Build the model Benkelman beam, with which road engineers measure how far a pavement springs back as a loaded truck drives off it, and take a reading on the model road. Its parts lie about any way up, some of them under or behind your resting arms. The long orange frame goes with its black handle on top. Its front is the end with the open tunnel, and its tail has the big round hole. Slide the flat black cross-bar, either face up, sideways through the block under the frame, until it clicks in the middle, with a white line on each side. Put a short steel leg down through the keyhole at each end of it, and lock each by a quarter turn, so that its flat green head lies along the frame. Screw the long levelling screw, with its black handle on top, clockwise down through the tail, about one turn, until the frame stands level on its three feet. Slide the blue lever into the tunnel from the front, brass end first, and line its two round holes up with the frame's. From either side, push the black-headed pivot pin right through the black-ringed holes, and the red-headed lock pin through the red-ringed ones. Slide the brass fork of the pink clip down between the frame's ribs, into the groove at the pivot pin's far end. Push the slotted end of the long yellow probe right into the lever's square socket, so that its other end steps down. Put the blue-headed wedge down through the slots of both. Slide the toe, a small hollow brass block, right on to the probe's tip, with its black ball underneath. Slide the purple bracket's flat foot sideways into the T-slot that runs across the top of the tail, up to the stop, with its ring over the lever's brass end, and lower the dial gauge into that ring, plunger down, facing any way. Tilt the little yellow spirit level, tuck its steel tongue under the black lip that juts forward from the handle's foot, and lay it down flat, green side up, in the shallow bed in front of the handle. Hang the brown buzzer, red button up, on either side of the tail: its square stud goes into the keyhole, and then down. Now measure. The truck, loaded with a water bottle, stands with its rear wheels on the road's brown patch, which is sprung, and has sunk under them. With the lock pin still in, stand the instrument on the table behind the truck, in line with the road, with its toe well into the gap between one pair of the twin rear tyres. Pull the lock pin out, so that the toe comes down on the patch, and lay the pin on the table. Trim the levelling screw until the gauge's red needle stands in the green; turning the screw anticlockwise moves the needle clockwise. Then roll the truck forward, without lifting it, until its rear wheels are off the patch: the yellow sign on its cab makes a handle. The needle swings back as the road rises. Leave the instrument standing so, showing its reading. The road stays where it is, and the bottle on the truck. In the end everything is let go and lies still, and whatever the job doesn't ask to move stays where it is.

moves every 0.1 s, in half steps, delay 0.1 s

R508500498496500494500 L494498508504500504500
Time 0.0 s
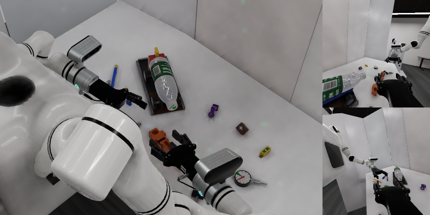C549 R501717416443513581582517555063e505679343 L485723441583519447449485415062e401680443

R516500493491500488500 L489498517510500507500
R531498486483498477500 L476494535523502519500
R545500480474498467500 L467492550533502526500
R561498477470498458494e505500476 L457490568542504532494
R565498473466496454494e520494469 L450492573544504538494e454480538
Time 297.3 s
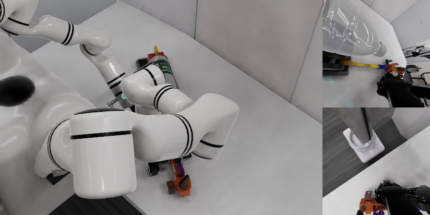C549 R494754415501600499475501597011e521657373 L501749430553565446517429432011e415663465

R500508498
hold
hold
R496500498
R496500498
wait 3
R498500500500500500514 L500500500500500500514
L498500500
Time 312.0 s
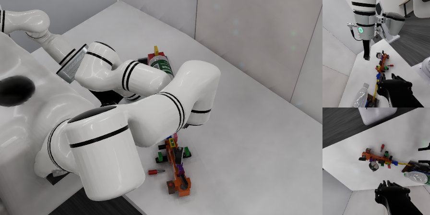C549 R517720431557579523454507589013e515649386 L481727441571559462430555455025e373661462

R519528525508508498500e494494508 L501482592577528470506
R513518513 L501484592577528474506
R506510504 L501482592581528478506
R504504500 L501484594581526480500e485506483
L501484592581528486500e491508484
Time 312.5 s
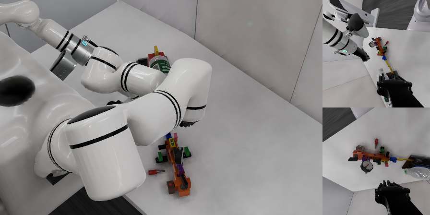C549 R521724436560577523460503592013e513649387 L482722466579559485446580527032e368660460

L501484590580526490500
Re502484508 L503482590582526494500
Re503482510 L501484592584524498500
R502498504 L503484592584524500506
L505484592582524502506
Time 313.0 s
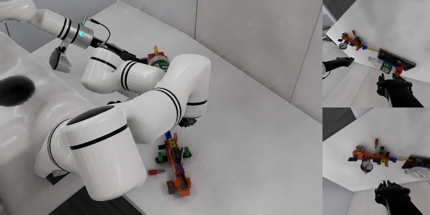C549 R521724436560577523460503592013e513647388 L482718489583556510466535587034e367661458

L520496569556516501505
L534506546532508498500
L537512520514504497500
L530510506
Re500486508 L518504501
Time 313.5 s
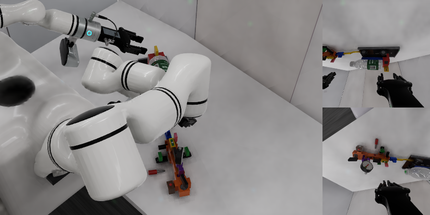C549 R521725436560577523460503592013e513647388 L487719503584550521476499597039e372664459

Re500486508 L508500498
hold
hold
hold
L510506499
L518510501
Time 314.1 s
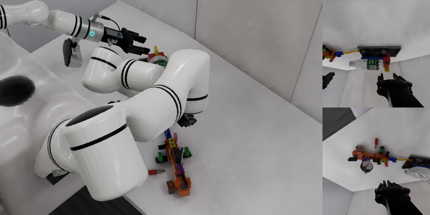C549 R521725436560577523460503592013e513645389 L489720503584550521476500597039e375665460

L528516505500502500494
L536520506500502500494
L536516506498500500495
L532512502
L520508503
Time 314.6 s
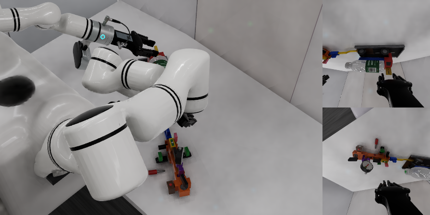C549 R521725436560577523460503592013e513645389 L496724505584550521476499597033e382667461

L510510497
L504512496
L500512494
L498512494498500502494
L498512494498500502494
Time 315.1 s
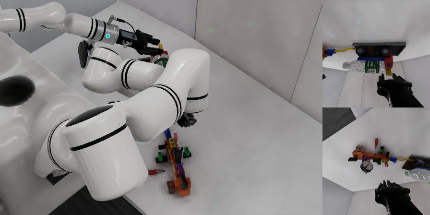C549 R521725436560577523460503592013e513645389 L499723506584549521476499597032e385668461

L498512494498502502488
L498512492498502502488
L500506494498500500488
L500504494498500502488
L500504494500502502494
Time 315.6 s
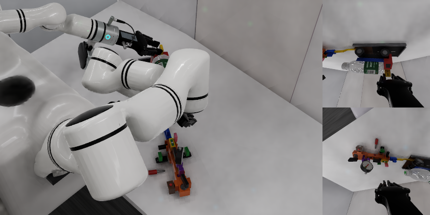C549 R521725436560577523460503592013e513645389 L498725506584550521476500597019e385668461

L500496502502502500492
L502494504498498498492
L500498504500498500493
hold
hold
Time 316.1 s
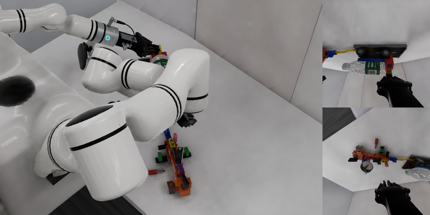C549 R521725436560577523460503592013e513645389 L498725505584551521476500597000e385668461

hold
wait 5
L500500498500500500526
L500500498500500500526
L498502498500500500521
L498502498500500500507
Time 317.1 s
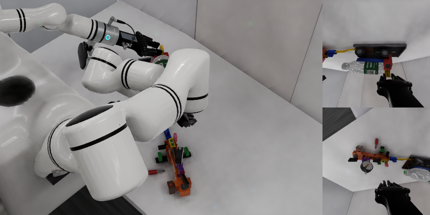C549 R521725436560577523460503592013e513645389 L498725505584550521476500597024e384667462

L494498498
L490496497
L476486493
L464478494
L464482500
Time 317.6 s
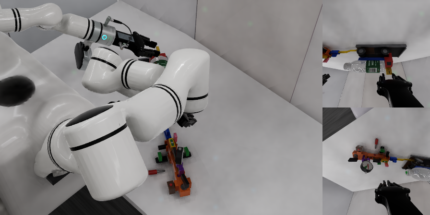C549 R521725436560577523460503592013e513645389 L495723504584550520476500597029e381666462

L472488501
L484488499499500510506
L486488499495500520506
L490480505503504524509
L490482505501502524506
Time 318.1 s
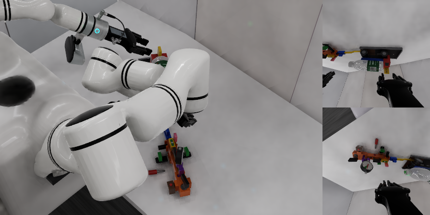C549 R521725436560577523460503592013e513645389 L490720502579558519475502597035e376660465

L496486504501502512500
L500490506
hold
hold
hold
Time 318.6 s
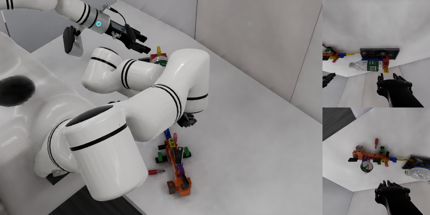C549 R521725436560577523460503592013e514645388 L489718503574564518476500597039e377657469

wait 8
R497494490506508508500 L494496498
R497490482513516515500 L490490497
R502484456524534531500 L481480489
R501478438534548544500 L473474481
R506482426535558552500 L490484458498504498500
R508490419533562556500 L511494437496506494500
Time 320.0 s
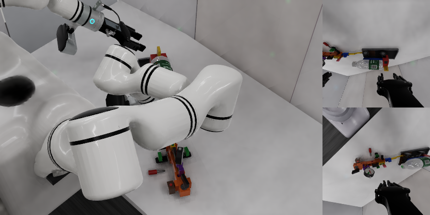C549 R518721427544586527489475596013e525647376 L485714500575564518476500597039e374656467

R504502418527566559506 L536504414494506492500
R502512416521568561506 L549512401491508490500
R500522416515570561506 L557512393491510488500
R500530414509572562500e476544337 L557512395491508488500
R496538418503570560500e454540354 L557510395491508488500
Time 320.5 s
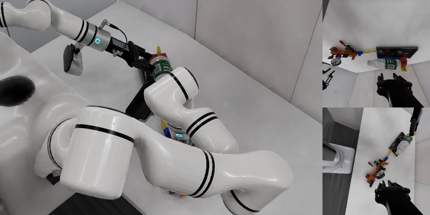C549 R517721410514594530554467578019e536654343 L493716481579560511482507598039e375664461

R492548420499568560500 L557512395491508488500
R495538442498548542500 L557510395491508488500
R498526460499530526500 L557508395489508489500
R495510484501514514500 L557510403491508490500
R500506492498506504500 L557512409491508490500
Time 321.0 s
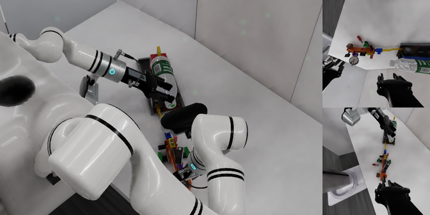C549 R516730395488594531592499540020e526660316 L508720453585552500491515598039e384676447

L557514433494504492500
L556516457496502494500
L543512478
L529506488
L516502495e515496515
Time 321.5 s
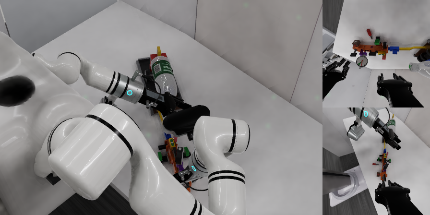C549 R516730394487594531592500538020e525660316 L520724441588548496494519598039e393681441

L508498498e507496514
hold
hold
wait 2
R498508504
R498518506
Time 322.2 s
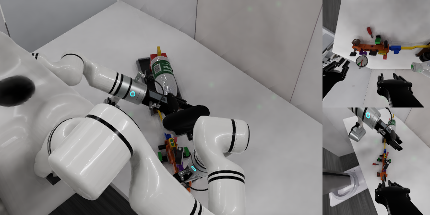C549 R516731394487594531592500539020e525660316 L521724441588548496494520598039e395681442

R497530512
R495538514502498502500
R495534514
R497528510
R496518508
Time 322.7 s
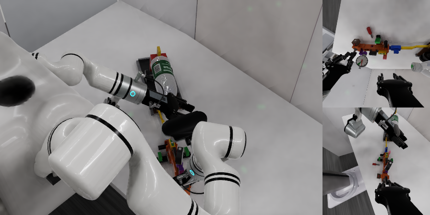C549 R515738397486594531592500540020e523663318 L521724441588548496494520598039e395681442

R498510504
R500506502500502500493
R500506502500502500493
R500504502500500500491
R500504500500500500494
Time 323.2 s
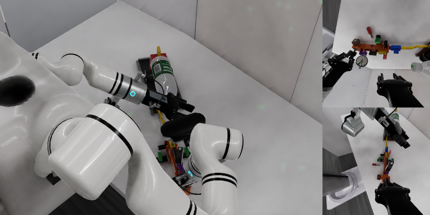C549 R515740398487594531592500539013e522665319 L521724441588548496494520598039e395681442

R500502502502500500488
R500500502502500500491
R500500500500500500493
R500500500500500500493
R500500500500500500493
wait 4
R500500500500492500493
R502500500500486500493
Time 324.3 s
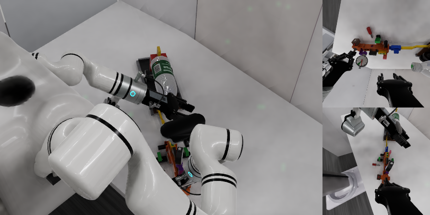C549 R515741398486594531591500540007e522664319 L521724441588548496494520598039e395681442

R502500500500470500493
R502500500500456500493
R504500500500450500493
R504500500500446500493
R504500500498446500493
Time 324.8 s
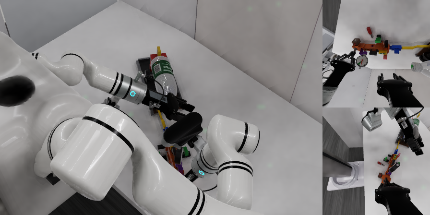C549 R515741398476594526571499570007e528661324 L521724441588548496494520598039e395681442

R504500500498446498493
R502500500498446498493e515490555
R502500500498446498493e511492558
R500502500498446500493
R500502500498446500493
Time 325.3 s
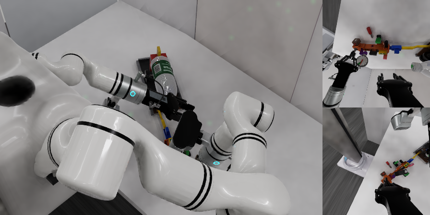C549 R515741398468594511528498596007e534657338 L521724441588548496494520598039e395681442

R500500500498448500493
R500500500498450498493
R500502500498464498493
R500502498500478500493
R500502498500490500493
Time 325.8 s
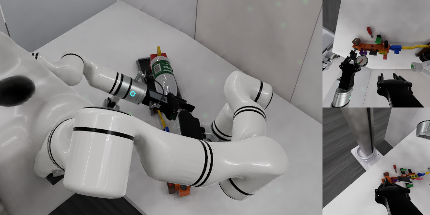C549 R515741399466594497488499599007e535653350 L521724441588548496494520598039e395681442

hold
hold
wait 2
R500500498498500500514
hold
hold
